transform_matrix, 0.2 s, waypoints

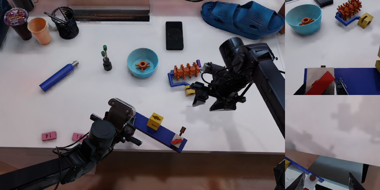R 344 -149 148, -7 37 -93, -4 -93 -37, 53. L 321 77 105, 78 -38 -49, -46 -89 -4, 27. Camera 17 -3 843, 46 5 -89, 5 -100 -3
right matrix: 0.997 -0.043 -0.072 0.344 -0.013 -0.928 0.373 -0.149 -0.082 -0.370 -0.925 0.148; gripper: 0.053
left matrix: 0.422 -0.457 0.783 0.321 -0.252 -0.889 -0.383 0.077 0.871 -0.035 -0.490 0.105; gripper: 0.027

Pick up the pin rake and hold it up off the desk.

right matrix: 0.975 -0.172 -0.139 0.338 -0.076 -0.851 0.519 -0.137 -0.208 -0.495 -0.843 0.165; gripper: 0.054
left matrix: 0.237 -0.570 0.787 0.332 -0.237 -0.820 -0.522 0.063 0.942 -0.063 -0.330 0.142; gripper: 0.017
